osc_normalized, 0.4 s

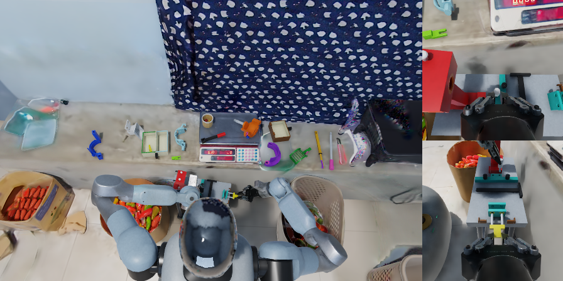R 400 -139 -73, 8 65 -76, 99 -11 0, 15. L 436 88 -25, 50 -5 -86, -12 -99 -1, 13. Camera -88 -12 1334, 52 2 -85, 4 -100 0

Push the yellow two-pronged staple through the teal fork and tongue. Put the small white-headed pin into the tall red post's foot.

[0.002, -0.007, -0.004, 0.000, 0.000, 0.000, 1.00, -0.010, -0.001, 0.092, -0.007, -0.006, -0.039, 1.00]
